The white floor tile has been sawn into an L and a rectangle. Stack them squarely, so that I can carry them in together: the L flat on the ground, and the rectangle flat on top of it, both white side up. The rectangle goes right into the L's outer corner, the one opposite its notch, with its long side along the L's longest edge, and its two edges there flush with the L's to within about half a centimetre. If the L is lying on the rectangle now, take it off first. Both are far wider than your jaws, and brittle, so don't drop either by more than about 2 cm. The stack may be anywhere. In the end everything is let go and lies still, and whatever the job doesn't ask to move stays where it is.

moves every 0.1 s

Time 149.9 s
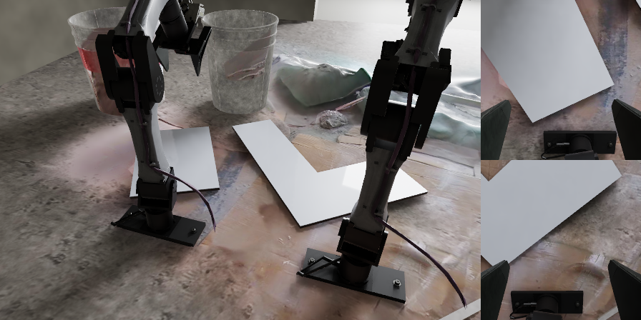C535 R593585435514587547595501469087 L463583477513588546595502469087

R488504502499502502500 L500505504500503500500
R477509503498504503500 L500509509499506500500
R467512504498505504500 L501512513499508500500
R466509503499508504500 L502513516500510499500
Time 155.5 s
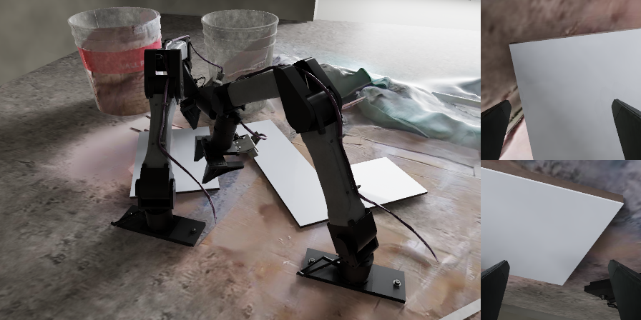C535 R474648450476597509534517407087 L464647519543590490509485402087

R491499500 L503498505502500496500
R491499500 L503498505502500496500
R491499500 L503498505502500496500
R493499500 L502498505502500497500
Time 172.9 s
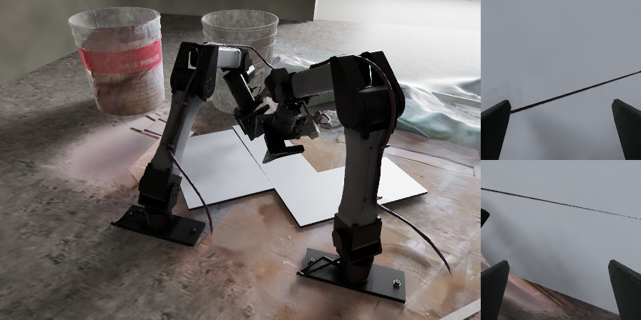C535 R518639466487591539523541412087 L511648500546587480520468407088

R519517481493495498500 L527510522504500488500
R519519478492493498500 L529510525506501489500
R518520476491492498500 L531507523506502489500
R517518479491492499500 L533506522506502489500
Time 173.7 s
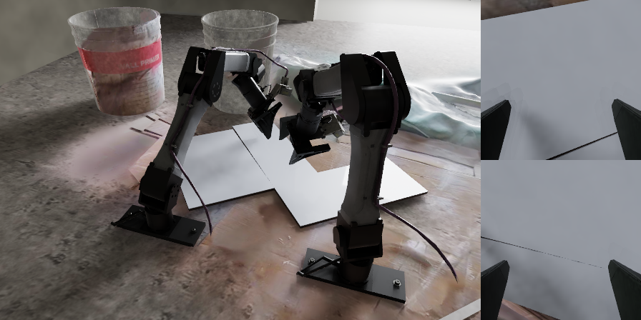C535 R537642469494593536526536411087 L525648505558580484515471406088

R509517487491492501500 L528505519505502490500
R505516485491492501500 L524507519505502491500
R501514484492493502500 L521508517505501492500
R490511482493493504500 L511512517504500495500
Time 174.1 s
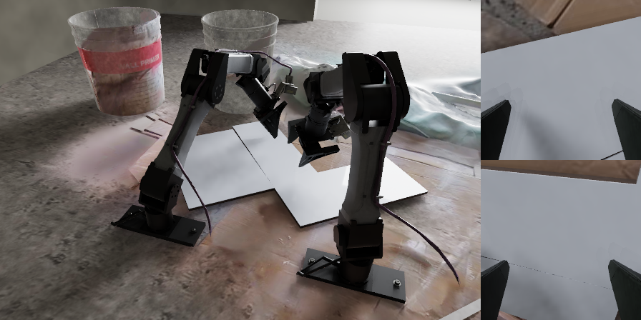C535 R543645469495594533529532410087 L530648507562577485513471405088

R482510481493493506500 L503515515503499498500
R478510480493493507500 L499518514502499500500
R477511479492493507500 L497520514502499501500
R477511478492493507500 L495522514501499501500
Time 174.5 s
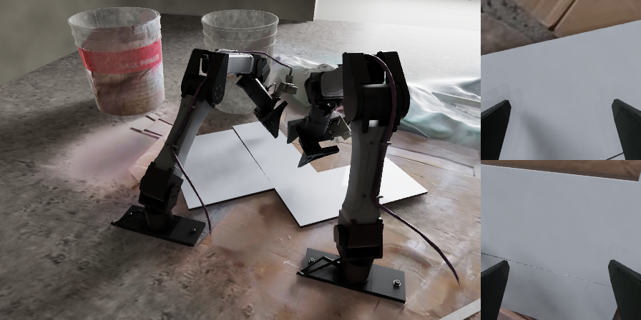C535 R542645469493594532529533410087 L531648507562577485514471405088

R477512478492493507500 L493524515501498502500
R478512477492493507500 L492524514501498503500
R478512476492494507500 L491523514502498503500
R479512477492494506500 L492521513502499502500
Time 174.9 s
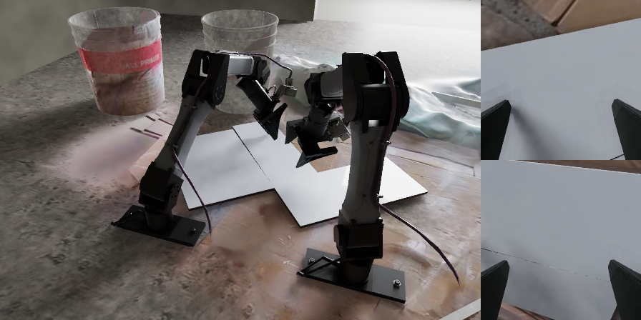C535 R540645468490594531529533410087 L530650507561578485516470406088

R481513477492494505500 L494520513
R482513477492494505500 L494519513
R482513477492495504500 L494519513
R482513477492495504500 L494519513
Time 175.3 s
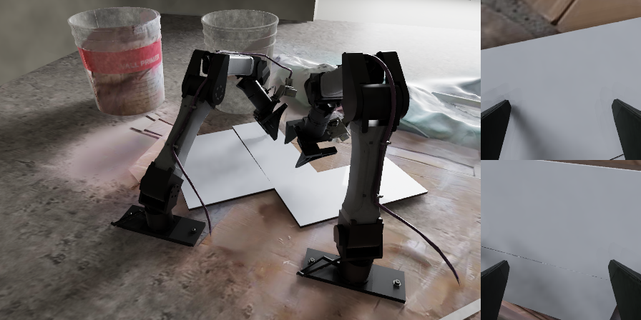C535 R540645468488594531529533410087 L530650506560578485516470406087

R483513477492495504500 L494519513
R485512479493495503500 L494519513
R490509485495497502500 L494519513
R495504493497498501500 L494519513
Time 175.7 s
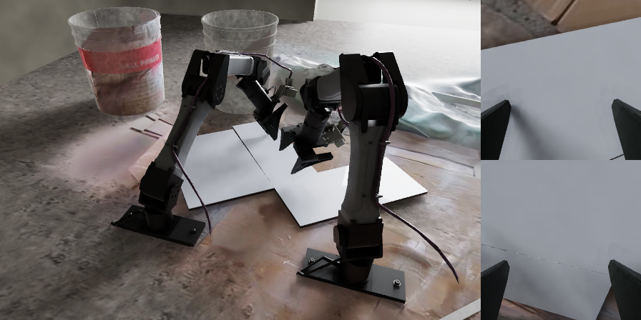C535 R536648463484596525532528409087 L530650507561578485516470406087

R499502496 L494519513
L495518512
L495518512
L495518512
R501496500 L495505512
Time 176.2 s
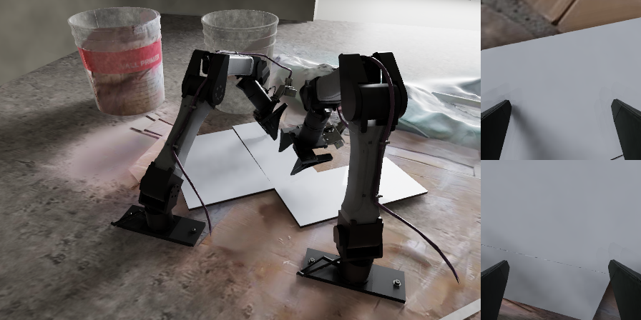C535 R536648462484596523532527409087 L530650507561578485516470406087

R501492500 L495492512
R492489497 L482485514503499505500
R484485495501500498500 L471478517506498507500
R485485498502501498500 L477480520508499505500
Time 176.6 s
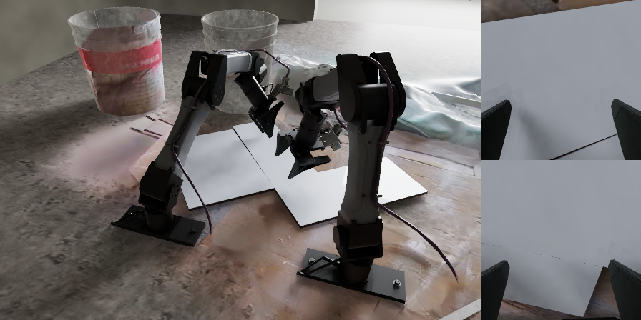C535 R532649458484597517535522409087 L524648507555582483520467408087

R485483499504502498500 L472482521509499505500
R486482501505503497500 L468482520510500506500
R489482501505503497500 L472484518509500505500
R487483499504504497500 L468482520511500505500
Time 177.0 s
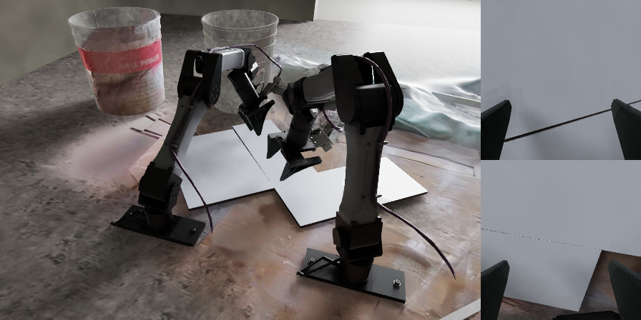C535 R526648454485598515537520409087 L515648509548586484525469408087

R486484498504505496500 L464480519511501506500
R488484501505504497500 L470479516511501505500
R488485502505504497500 L468478517511501505500
R490487502505505497500 L470478515511501505500
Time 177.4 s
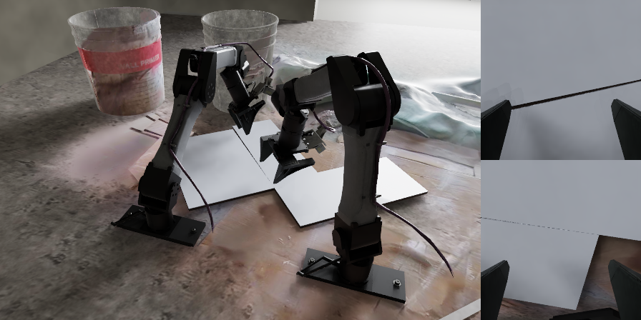C535 R522648451488598513538517409087 L506649511542590487528473408087

R488487501505504497500 L470480513510501505500
R493487504506504498500 L477481511509501503500
R496488505505504498500 L480484510508501503500
R497490506505504498500 L483485509508502503500
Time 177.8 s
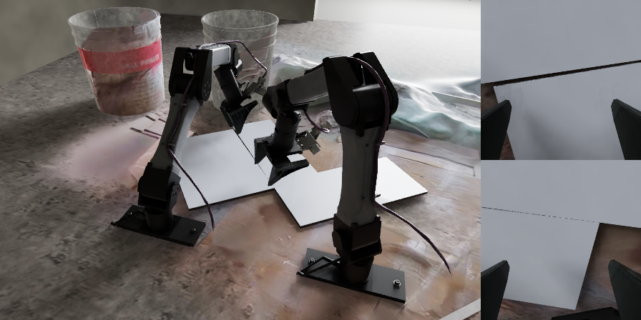C535 R518649449490599513538516409087 L498649512537592489530477408087

R496491505505504498500 L484486509508502502500
R497492505505503498500 L485485510508501502500
R498493505504503499500 L486483510508501501500
R499494505504503499500 L487483511508501501500
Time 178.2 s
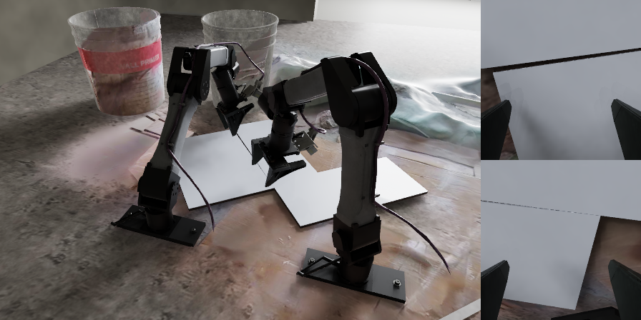C535 R516649448491599513538516409087 L494650512533594489531478408087

R499495505504503498500 L488483511508501501500
R498496504504503498500 L489484511508501501500
R499496505504503498500 L491484510508501500500
R501496506504503499500 L493483510508502499500
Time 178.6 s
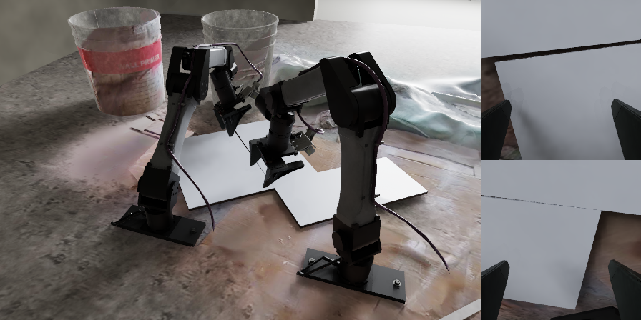C535 R515649447491599513538516409087 L492651512531594488532478408087

R502495506504503499500 L495481511509502499500
R503496506504503499500 L497480511509502499500
R503495506504503499500 L498480511509501498500
R503495506504503499500 L498480511508501498500
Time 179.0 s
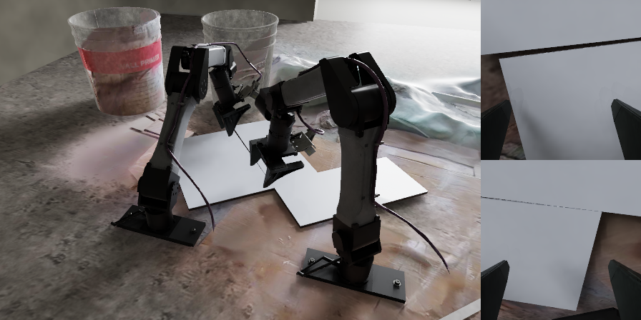C535 R515649448492599514537516409087 L491650513531595491532481407087

R502495505503502499500 L498483508506501498500
R502495504503502499500 L499490506504501499500
R501495503 L500495504
R500495502 L501497503
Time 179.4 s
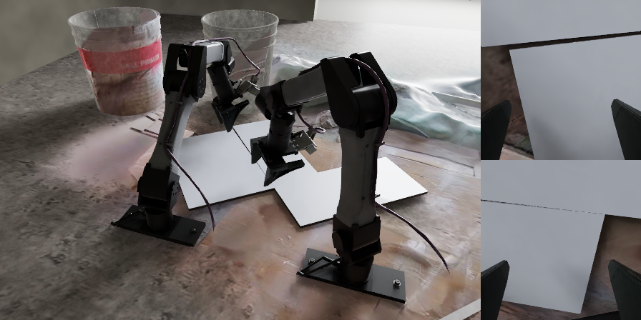C535 R516648449493598517536518408087 L490647514532595494531484406087

R499497501 L501497503
L501497503
L501498502
hold
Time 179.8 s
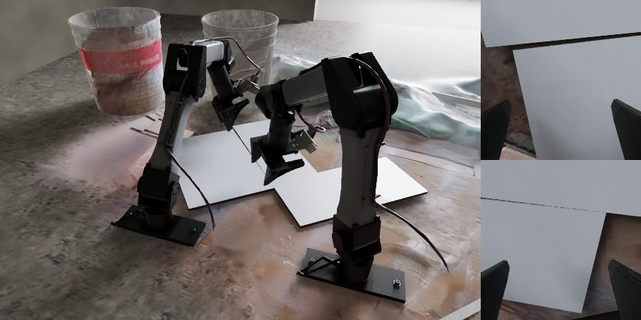C535 R516648449493598517536518408087 L491646515532595495530484406087

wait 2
R500507500 L501507501
R499512500 L502512501
R500516498 L501517499
R502518495 L500520493497501501500
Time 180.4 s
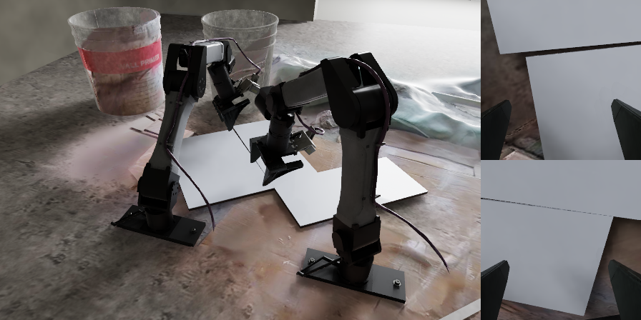C535 R515649450492598519535521409087 L491647517533594499530488405087

R502515495497500499500 L499518491496501501500
R502516496496500499500 L499516491496501501500
R501517497497500499500 L500516492496500501500
R502520496496500499500 L500518491496500501500
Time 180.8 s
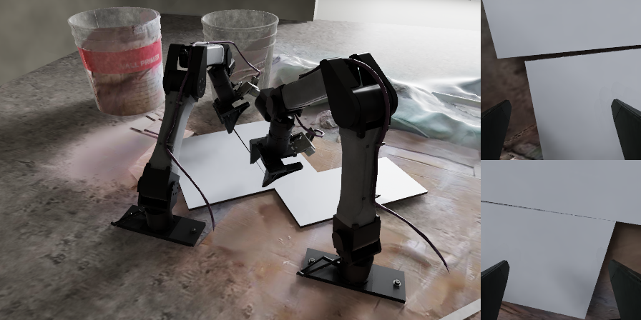C535 R515650450492597521535522409087 L491650517533594498530488405087

R503522494495500499500 L499519491496500501500
R503521494495500498500 L499519490495500501500
R502518495496500499500 L499515491496500501500
R502515495496500499500 L500513491496500501500
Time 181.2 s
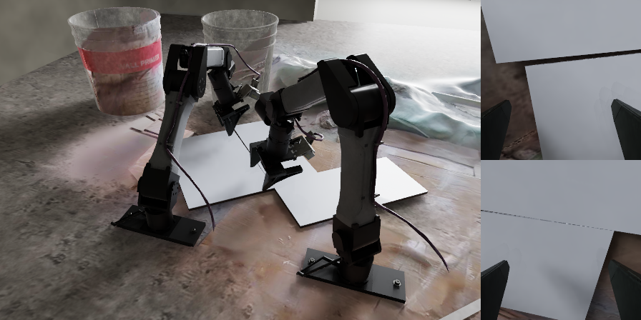C535 R515653450492598520535522409087 L491652517533594499530488405087

R502513495496500499500 L499512490495500501500
R502512495496500499500 L499511491496500501500
R502512495496500499500 L499511491496500501500
R502512495496501499500 L499511491496500501500
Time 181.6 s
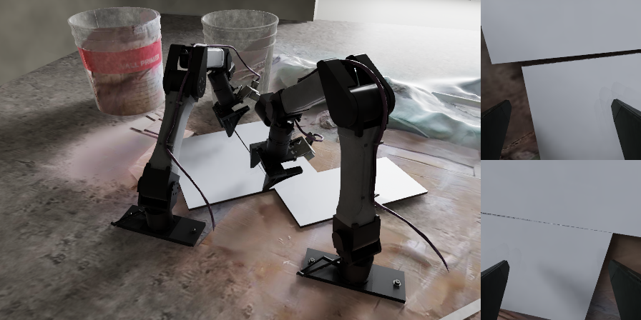C535 R515653450492598520535521409087 L491653517533594498530488405087

R502511496496500499500 L500509493496500501500
R501506498 L501506496
R500502499 L501505497
L501505497
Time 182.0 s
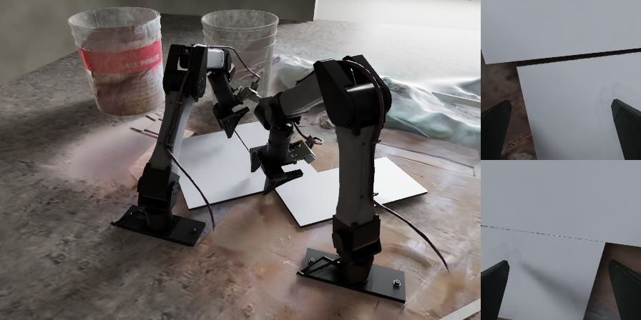C535 R515656449493598517536518408087 L491654516532595497530486406087

L500505497
L500505497
L500504498
L500504498
L500504499
L500504499
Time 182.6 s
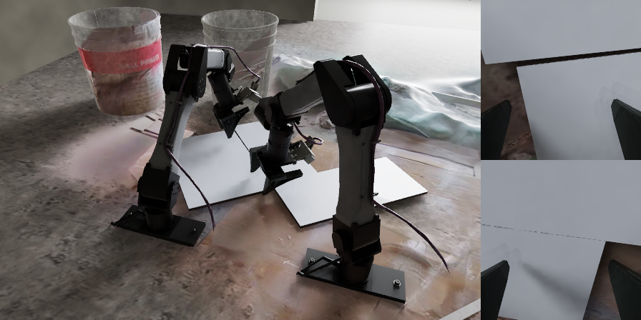C535 R515656449493598516536518408087 L491654516532595497530486406087

L500504499
L500503500
hold
hold
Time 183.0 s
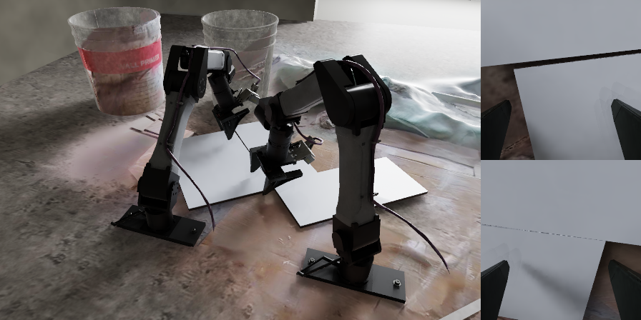C535 R515656449493598516536518408087 L491655515532595495530485406087

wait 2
R499499503 L502499498
R499499506501501500500 L503499495
R498498508 L503499492
R496497511 L505498490499500499500
R495495513 L506497488
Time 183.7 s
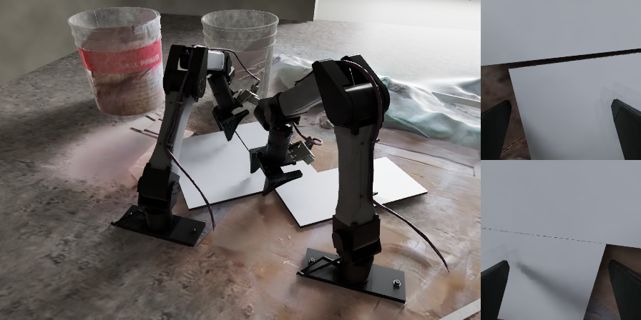C535 R515657449493599516536517408087 L490656514532595495530485406087

R496495513503501501500 L507497488
R497495510 L507497489
R497495509 L506497491
R497495509 L506497492
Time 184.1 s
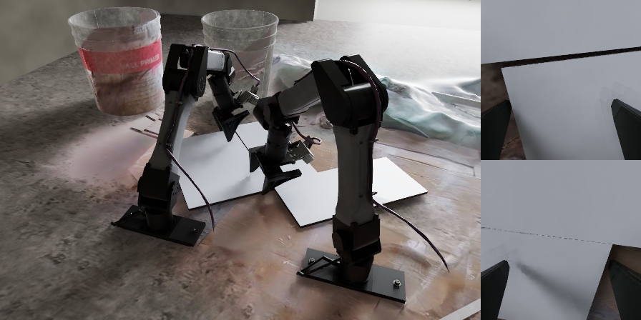C535 R515657450493599516536517408087 L491656513532595495531484406087

R497495509 L506497493
R497495509 L506497493
R497495508 L506497494
R498496507 L506497495
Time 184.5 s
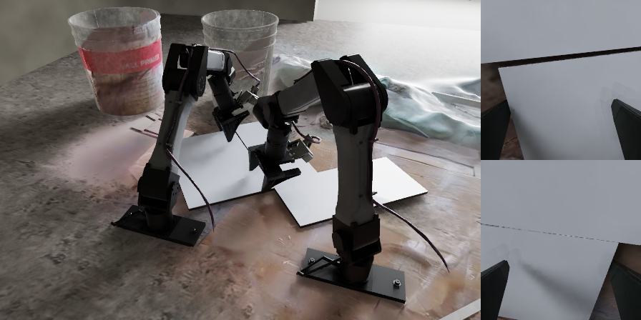C535 R514656451493598517536518408087 L491656513532595495531485406087

R499498505 L505497495
R499499503 L505497496
R499499503 L505497497
R500499503 L505497497
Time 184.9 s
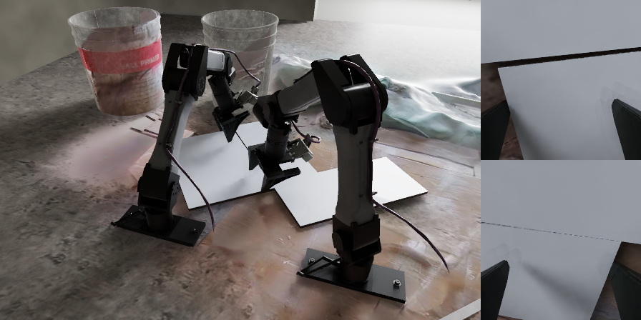C535 R514656451493598517536518408087 L491656513531595495531485406087

R499499503 L505497497
R499499503 L505497497
R500499503 L505497497
R500499502 L505497497
R500499502 L505497497
R500499502 L505497497
R500499502 L505497497
R500499502 L505497498
R500499502 L505497497
R500499502 L505497497
R500499502 L505497498
R500499502 L505497497
R500499502 L505497497
L505497497
R503505500500501498500 L503498499
R507510499500501497500 L502498500
R507510499500501497500 L502498500
R507510498499501497500 L502498500
R507510498499501497500 L502498500
R507510498499501497500 L502498500
R503500510504503499500 L511500489494501496500
R500490522509505502500 L519501478489501493500
R499490523509505502500 L520501477489501493500
R496479532513507504500 L527498471486501490500
R493471540517508506500 L533495465484501488500
R491464546519509508500 L537493461483501487500
R491465545519509508500 L537494462483501487500
R496459545520509506500 L535489460482500488500
R500454544521509505500 L534484458482498488500
R501451541522509506500 L535482457482498489500
R502448539522509506500 L535481457482498489500
R502446536522509506500 L535480456482498489500
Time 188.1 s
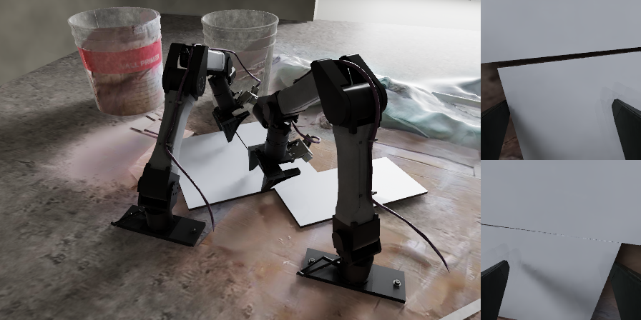C535 R514656451493598517535518408087 L491655513531595495531485406088

R503447534521509505500 L536478455482498490500
R504447531521509505500 L536477454482498490500
R504448531520509505500 L536477455483498490500
R503449531520509505500 L536476455483498490500
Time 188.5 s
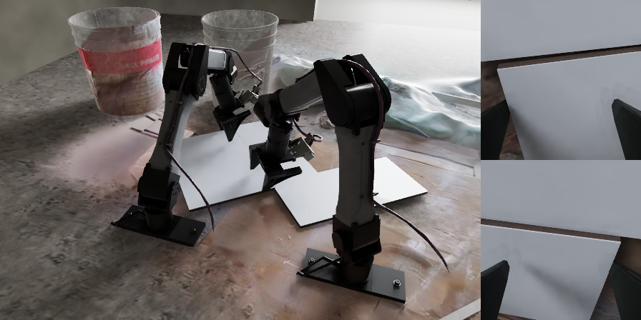C535 R515654450493598517535518408087 L491654511530595494531485406088

R503450531520508505500 L536475456483498490500
R502451533521508506500 L535476457483497490500
R501453534521508506500 L535478458484497489500
R500454535520508506500 L534479459484497489500
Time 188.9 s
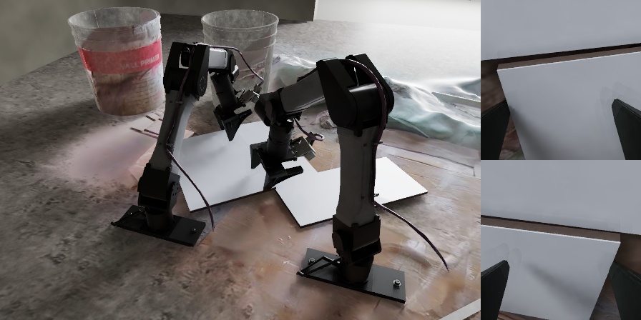C535 R515653449494598517535518408087 L492653511529595494531484406088

R500455535520508506500 L533480459484497489500
R500455535520508506500 L533480459484497489500
R500455535520508506500 L533480460484497489500
R500455535520508506500 L533480459484497489500
R500455535520508506500 L533480460484497489500
R500455535520508506500 L534478458484497489500
R500455534520508506500 L534476457483497489500
R500456534520508506500 L534476457483497489500
R500456534520508506500 L534476457483497489500
R500456535520508506500 L533477458484497489500
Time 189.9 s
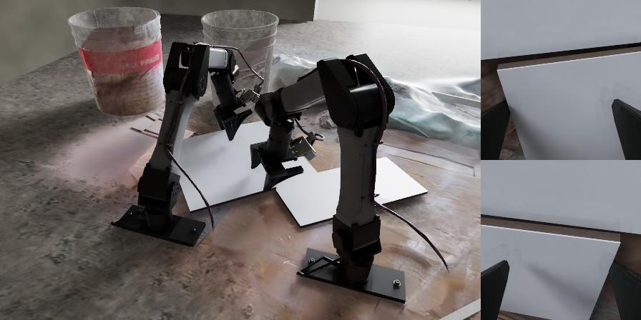C535 R516653449494598517535519408087 L492653510529596493531484406088

R500456535520508506500 L533477458484497489500
R500456535520508506500 L533477458484497489500
R500456535520508506500 L533477458484497489500
R500456535520508506500 L533477458484497489500
R500456535520508506500 L533477458484497489500
R503457536520509505500 L540471460486499487500
R506458536520509504500 L546465461487500484500
R508458535521509504500 L550465461488501484500
R510459535521508504500 L552465460488501483500
R509460536520508504500 L550466460487500483500
R511460536520508504500 L551466460487500483500
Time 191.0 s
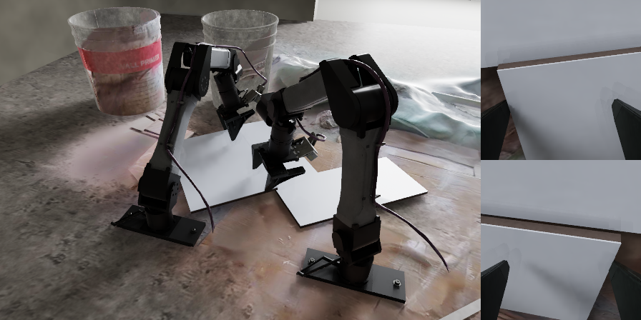C535 R516653448493598517535519408087 L494652510528596493529485406088

R513460536521508504500 L554466460488500483500
R513460536521508504500 L554466460488500483500
R513461536521508504500 L555467460488500483500
R513461536521507504500 L555467460488500482500
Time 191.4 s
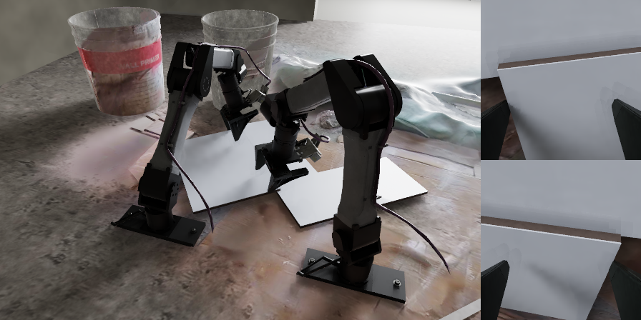C535 R518653447493598517534519408087 L497652509528596493528485405088

R511461537521507504500 L552467461488499482500
R513462536521507504500 L553466460488500482500
R513462534521507503500 L553467459488500482500
R512462535520507503500 L551467459487501482500
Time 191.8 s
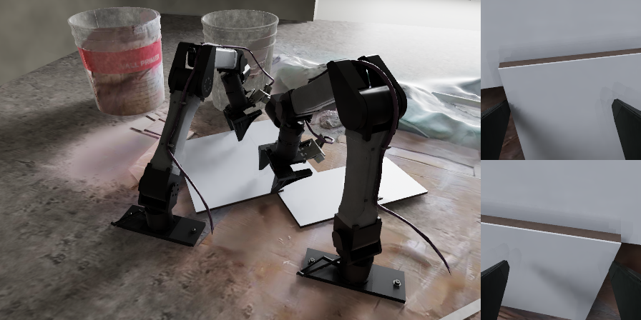C535 R521652446492598518533520408087 L500652508529596494528486405088

R514468532519506501500 L552471457486501482500
R517473530518506500500 L552475456485501482500
R510475528517505502500 L545481459485500485500
R503475528515505504500 L537486462485499487500
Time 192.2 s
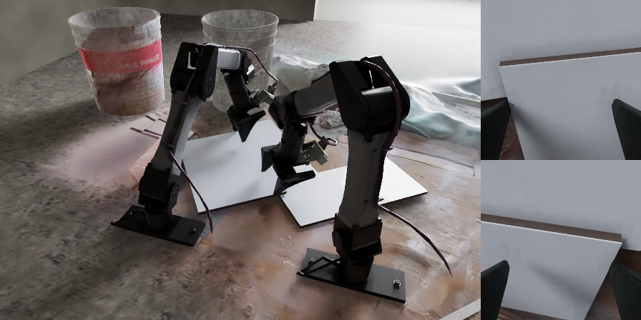C535 R523653445492598517533519407087 L503652508530595494527486405088

R498474528515504505500 L530489465485498489500
R499477526514504505500 L527490468486498490500
R500479523513504504500 L525491469487498491500
R501481522512503503500 L523492471487498491500
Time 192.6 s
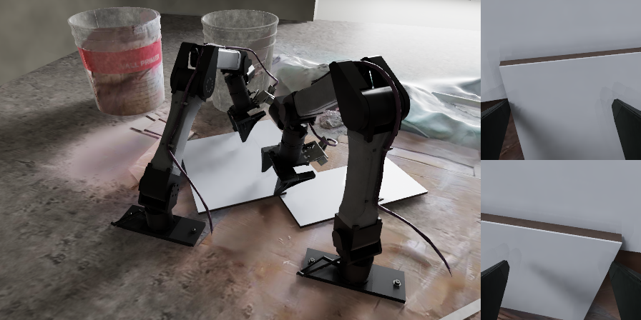C535 R523653445492598518533519407087 L503652508530595494527486405088

R502483520511503503500 L521494472488498492500
R502485518510503502500 L520495474488498492500
R503487516509503502500 L518496475488498493500
R503489514509502502500 L517497476489498494500
R503489514509502502500 L517497476489498494500
R503489514509502502500 L517497476489498494500
R503489515508503501500 L517497476489498494500
R503489515508503501500 L517497476489498494500
R503489515509503502500 L517497476489498494500
R503489515509503502500 L517497476489498494500
R503489514508503501500 L517497476489498494500
R503489514508503501500 L517497476489498494500
R504491505506502501500 L511497488492498495500
R505493496504501501500 L505497500494499497500
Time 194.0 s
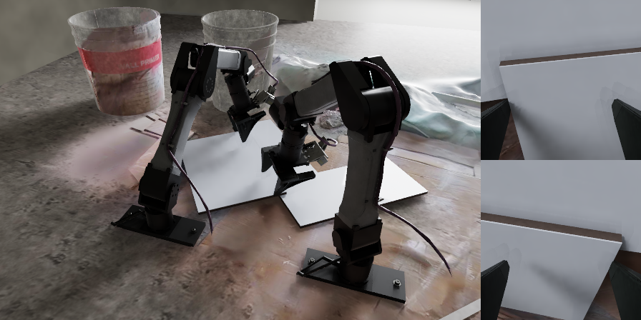C535 R523653445491598518533520408087 L503652508529595494527486405088

R506495487502501500500 L500497511497500498500
R507497478500500500500 L495497522501500499500
R502485478498500500500 L488484517502501501500
R496476479496498500500 L480472513502501503500
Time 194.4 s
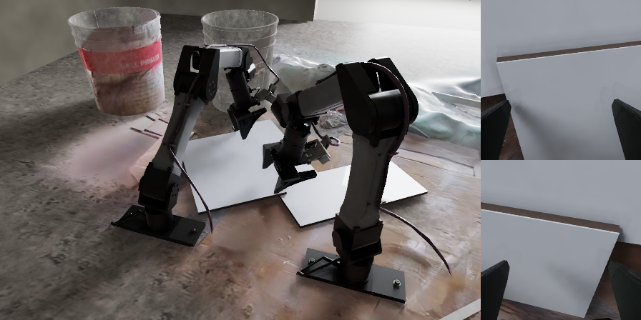C535 R523650444491597520530522407087 L503649506528595488527480406088

R488478481495498500500 L470474510504501504500
R478480487498497501500 L466483512506502504500
R478486485497497501500 L460488509506502505500
R487492485497498500500 L463486511507501505500
